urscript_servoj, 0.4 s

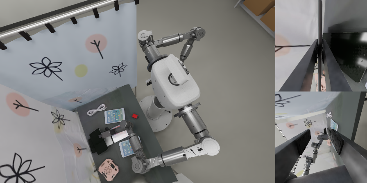R joints 165 106 -136 121 -25 51 -111, 58 -193 212, 99 8 -14, -15 18 -97, 45. L joints -159 -96 18 76 -7 -72 160, 636 49 102, 87 -14 -48, -49 -5 -87, 6. Camera 346 200 1302, -14 -31 -94, -90 43 0
servoj([2.8840, 1.8586, -2.3813, 2.1123, -0.4352, 0.8899, -1.9307]) # right
rq_move(132) # right
servoj([-2.7816, -1.6807, 0.3190, 1.3302, -0.1302, -1.2535, 2.7874]) # left
rq_move(238) # left

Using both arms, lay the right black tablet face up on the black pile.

rq_move(133) # right
servoj([-2.7459, -1.7097, 0.3569, 1.2216, -0.1042, -1.1809, 2.7683]) # left
rq_move(255) # left
